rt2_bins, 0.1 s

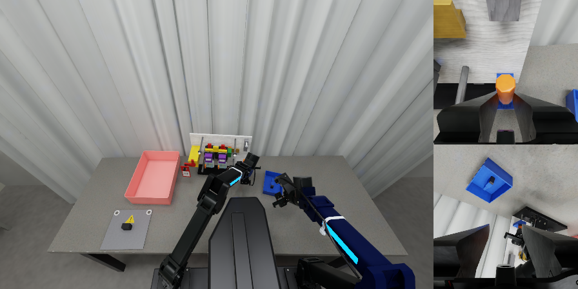R 310 -223 243, 62 9 -78, -36 91 -19, 44. L 557 -82 132, 71 -7 -71, -10 -100 0, 19. Camera -105 74 996, 70 1 -72, -1 -100 -1

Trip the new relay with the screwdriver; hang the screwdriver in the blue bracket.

0 128 128 128 128 128 128 117 128 128 129 129 128 128 255
